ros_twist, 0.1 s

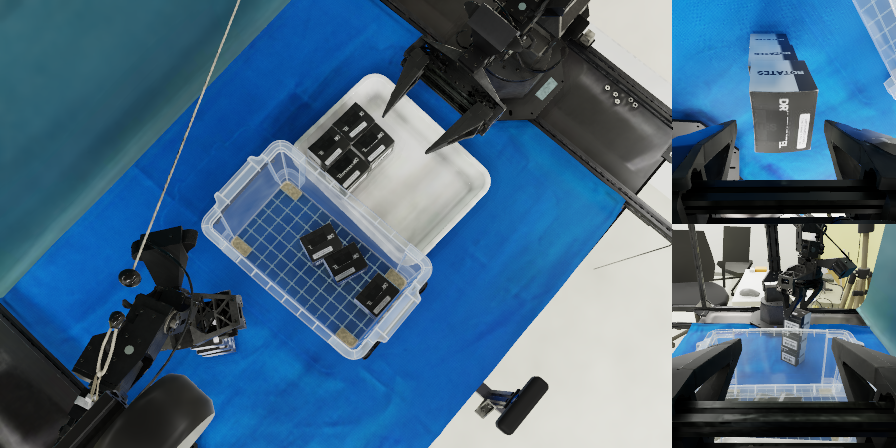R 5 -174 305, 2 100 2, 100 -2 3, 70. L 55 215 168, -8 -6 -99, -60 -79 10, 69. Camera -134 134 1230, 13 -15 -98, -75 -66 0

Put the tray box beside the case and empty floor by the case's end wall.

right_twist: {linear: {x: 0.000, y: 0.000, z: 0.000}, angular: {x: 0.00, y: 0.00, z: 0.00}}
right_gripper: {position: 0.070}
left_twist: {linear: {x: 0.000, y: 0.001, z: 0.192}, angular: {x: 0.00, y: 0.00, z: 0.00}}
left_gripper: {position: 0.070}
